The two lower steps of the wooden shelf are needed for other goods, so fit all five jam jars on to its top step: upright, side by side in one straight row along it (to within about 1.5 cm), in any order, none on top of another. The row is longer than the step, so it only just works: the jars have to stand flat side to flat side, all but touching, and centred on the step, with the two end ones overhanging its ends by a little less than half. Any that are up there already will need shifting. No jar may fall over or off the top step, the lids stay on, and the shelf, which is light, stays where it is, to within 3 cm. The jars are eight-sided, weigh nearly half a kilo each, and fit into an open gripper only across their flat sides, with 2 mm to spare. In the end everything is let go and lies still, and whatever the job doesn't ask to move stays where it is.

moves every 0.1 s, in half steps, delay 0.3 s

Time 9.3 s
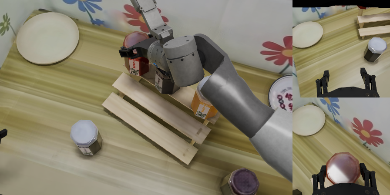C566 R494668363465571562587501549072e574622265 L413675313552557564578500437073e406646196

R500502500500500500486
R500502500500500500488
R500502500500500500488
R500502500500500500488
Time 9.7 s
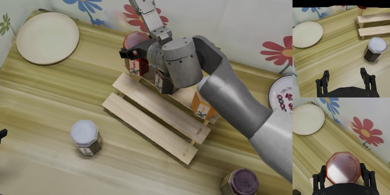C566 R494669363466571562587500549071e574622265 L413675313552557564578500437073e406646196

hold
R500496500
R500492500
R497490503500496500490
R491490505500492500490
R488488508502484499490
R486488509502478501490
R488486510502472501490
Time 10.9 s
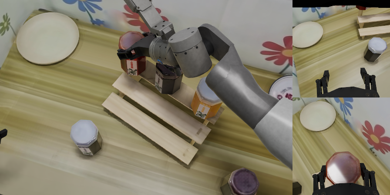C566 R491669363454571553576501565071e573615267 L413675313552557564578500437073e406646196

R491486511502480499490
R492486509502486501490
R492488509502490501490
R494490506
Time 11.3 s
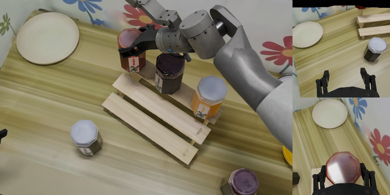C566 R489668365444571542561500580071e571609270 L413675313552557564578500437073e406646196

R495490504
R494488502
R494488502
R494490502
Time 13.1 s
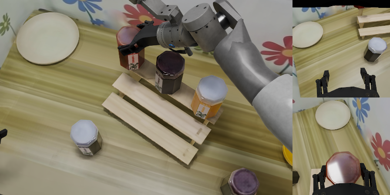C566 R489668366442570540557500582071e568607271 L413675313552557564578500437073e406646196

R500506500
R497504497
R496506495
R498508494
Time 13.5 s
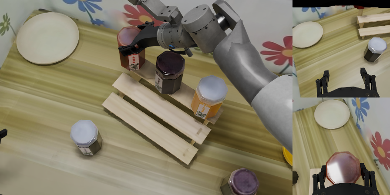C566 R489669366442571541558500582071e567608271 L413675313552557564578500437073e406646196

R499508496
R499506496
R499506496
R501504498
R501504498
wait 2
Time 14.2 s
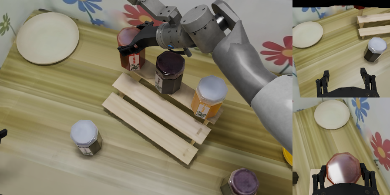C566 R489669366442571541558500582072e567608271 L413675313552557564578500437073e406646196

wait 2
R501496502
R501490502
R501480504
R499470504
R499460504
R499454504
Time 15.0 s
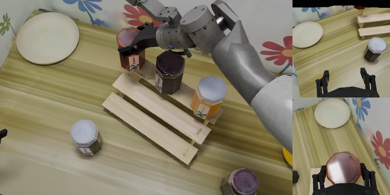C566 R489669366443571540558500582072e567607271 L413675313552557564578500437073e406646196

R514462498
R528470489501502502500
R550480480495510497500
R556480472491518497500
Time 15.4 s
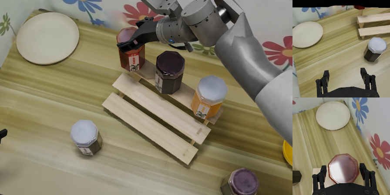C566 R489663365442571540557501582072e569605271 L413675313552557564578500437073e406646196

R556482470487520498500
R554486471484520496500
R551492474487520498500
R543492476489518499500e532514482
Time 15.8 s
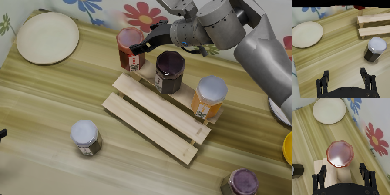C566 R499660360447575540564504576072e579604268 L413675313552557564578500437073e406646196

R538496480491514499500
R519494492496506501500
R515496495498504501500
R519500492e519482492
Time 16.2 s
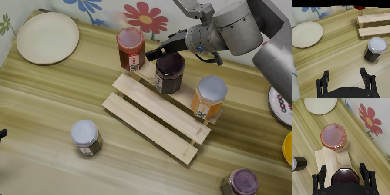C566 R508660354455580538574510566072e586605264 L413675313552557564578500437073e406646196

R520500492500504500500e520478492
R522498497
R516498497500504500500
R510498499
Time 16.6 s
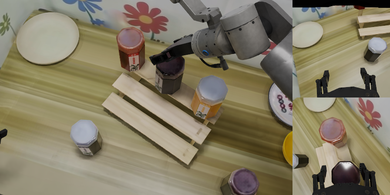C566 R511660351455581537576513564072e589605263 L413675313552557564578500437073e406646196

R510500499e510478497
R510500497e511472496
R515500502
R509498503
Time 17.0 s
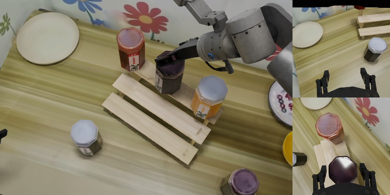C566 R514661350455581537577513563072e591603261 L413675313552557564578500437073e406646196

R504496505
R502494506
R502494506
R502494506
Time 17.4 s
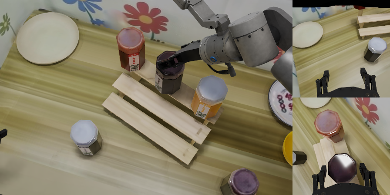C566 R515662349456582537577513563072e593601261 L413675313552557564578500437073e406646196

R502494506
R501496504
R501498504
hold
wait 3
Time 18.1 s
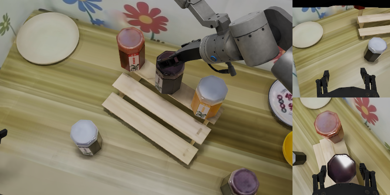C566 R515661350456581538577513562072e593600261 L413675313552557564578500437073e406646196

R499500498
R498502494500498500500
R496508493
R498514494
R498518494e500488500
R498518494e499486502
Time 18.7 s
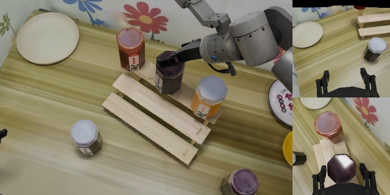C566 R515661349456581538577512563072e593600261 L413675313552557564578500437073e406646196

R498514494
R491512492
R491516490503500495500
R493518492507500489500
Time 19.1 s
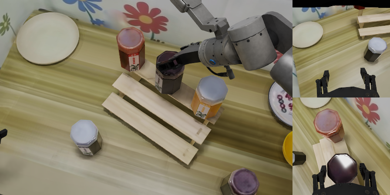C566 R515664349456581538577512563072e593599261 L413675313552557564578500437073e406646196

R493520492507498489500
R496524495507498489500
R502528493505498490500
R500520494e499496502
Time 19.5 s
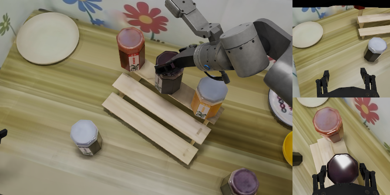C566 R514665349459581542577507563072e593600261 L413675313552557564578500437073e406646196

R501516498e499494502
R502514499501500498500
R500510500
R499510496
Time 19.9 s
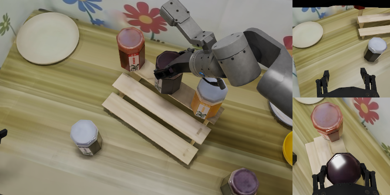C566 R514669348463582544577501564073e592600261 L413675313552557564578500437073e406646196

R501508496498500499485
R499504496498500499485
R499502498499500498488
R499502498500500500488
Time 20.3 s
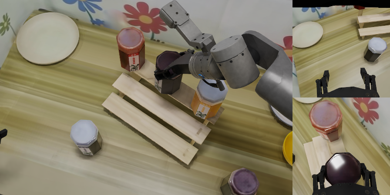C566 R514671348463581545577500563072e592600261 L413675313552557564578500437073e406646196

R501502498500500500488
hold
hold
hold
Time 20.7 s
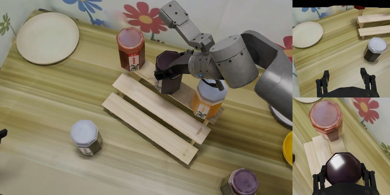C566 R514671348464582545577500563071e592600261 L413675313552557564578500437073e406646196

hold
R499498498
R499492498
R491488505
R481484514
R473482521501490502490
R474480523501482502490
R480482525502476499490
R484484522504476499490
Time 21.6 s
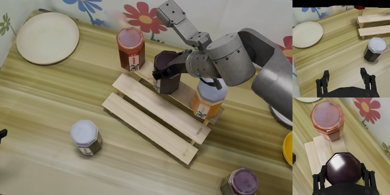C566 R512670349463582543576500565071e590600262 L413675313552557564578500437073e406646196

R489486518502484501490
R490490516502486501490
R488490514502486499490
R487490512502488499490
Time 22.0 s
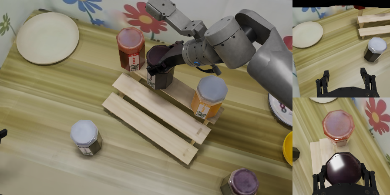C566 R508669351457582536565501576071e585596266 L413675313552557564578500437073e406646196

R488492514502494501490
R490496514502496501490
R490496509
R494494506
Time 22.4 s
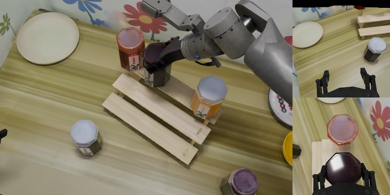C566 R506668353454583532558500582071e581594267 L413675313552557564578500437073e406646196

R497492505
R497492505
R497492505
R497492505
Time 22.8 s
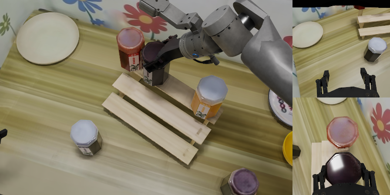C566 R505669354453582532557500582071e580594268 L413675313552557564578500437073e406646196

R497494503
R497496503
R498496501
hold
hold
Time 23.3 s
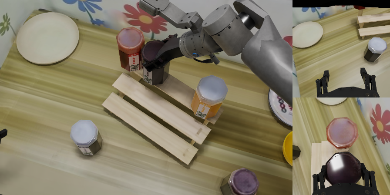C566 R505668354453582532557500582071e580594268 L413675313552557564578500437073e406646196

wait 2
R497504503
R494508506500498500490
R490512507
R495512504
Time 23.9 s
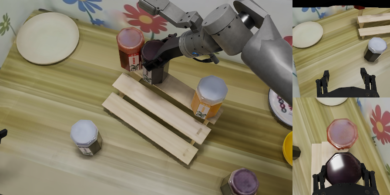C566 R505668354453582533557500582071e579594268 L413675313552557564578500437073e406646196

R498510501
R498510501
R498510501
R498510499
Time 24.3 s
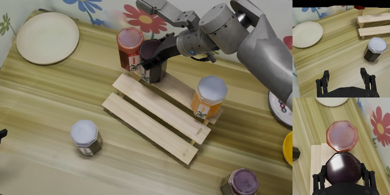C566 R503669356452582532556500583071e578595269 L413675313552557564578500437073e406646196

R499508498498498501514
R499506498
R500504500
R502506499
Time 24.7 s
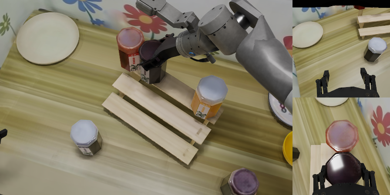C566 R503670356452582532556500583071e577595269 L413675313552557564578500437073e406646196

R502506499
R501506498
R501504498
R502504499
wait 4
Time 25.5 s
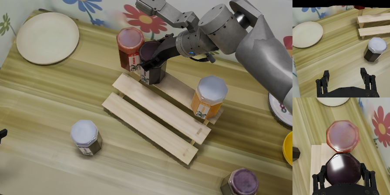C566 R503670356452582531555500583072e577595269 L413675313552557564578500437073e406646196

R500494500
R501490502
R499478502
R499468502
R496456501
R498452501
R485456492
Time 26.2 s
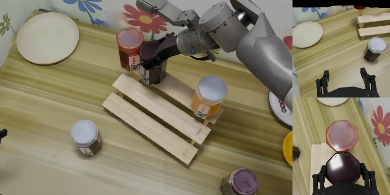C566 R503669356452582531555501583072e577594269 L413675313552557564578500437073e406646196

R473464479
R453478464e511510496
R446488454e510520497
R449496457
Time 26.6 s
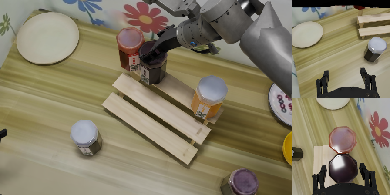C566 R503662356453582531556500583072e577591269 L413675313552557564578500437073e406646196

R452504458
R449512455501502502500
R445516450
R445522450498504507500
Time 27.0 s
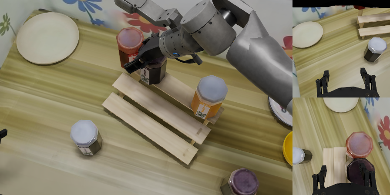C566 R493659348453582532556500583072e579594269 L413675313552557564578500437073e406646196

R446526452499508509500
R447528449499506509500
R450532453499506511500
R450536453499510511500
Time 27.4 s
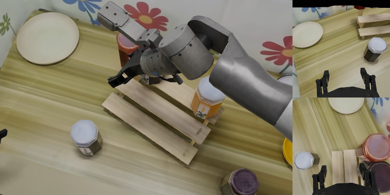C566 R484663340452581534559501581072e579600268 L413675313552557564578500437073e406646196

R452538454499510509500
R452540454499508511500
R455546455500510513500
R459548456499510511500
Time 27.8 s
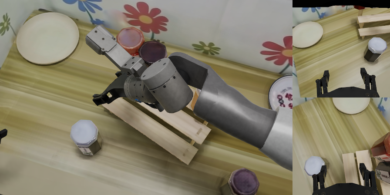C566 R475670332451578538565504576072e578610267 L413675313552557564578500437073e406646196

R459548456499510509500
R465546461500508508500
R468542464500506506500
R480530475499504504500
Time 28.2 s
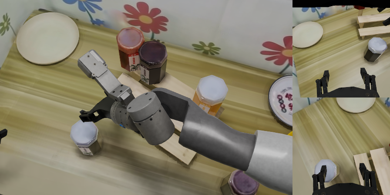C566 R467679325449574543571508570072e575621265 L413675313552557564578500437073e406646196

R481522481499504504500
R485522486
R485520484
R491516490501502502500e493522490
